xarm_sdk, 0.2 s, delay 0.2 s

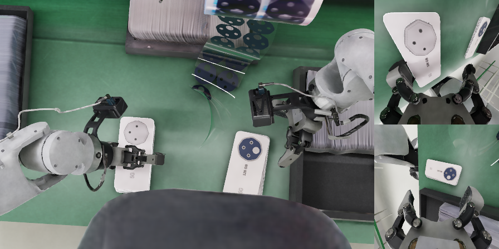R 310 -166 131, -44 43 -79, 89 9 -45, 116. L 267 111 38, 7 -57 -82, -6 -82 57, 120. Camera 185 3 1058, 16 1 -99, 6 -100 0
right.set_servo_cartesian([310.4, -166.5, 131.2, -150.1, -25.0, 82.0])
right.set_gripper_position(822)
left.set_servo_cartesian([267.3, 110.6, 38.3, 144.9, -5.0, -0.4])
left.set_gripper_position(848)

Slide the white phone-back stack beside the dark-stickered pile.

right.set_servo_cartesian([310.6, -166.4, 131.2, -150.1, -25.0, 82.0])
right.set_gripper_position(825)
left.set_servo_cartesian([267.4, 98.5, 39.3, 145.0, -5.0, 1.2])
